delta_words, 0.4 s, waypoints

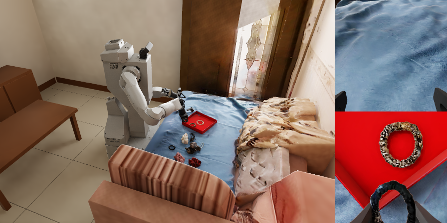R 163 1234 1659, 31 95 6, 20 0 -98, 41. L 178 1229 2025, 93 34 -13, -15 2 -99, 89. Base. Camera 1302, 0 56 83, 100 0 0

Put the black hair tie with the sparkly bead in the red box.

R right 103 down 5 away 97 tipaway 1 ccw 8 close 6 B500500500
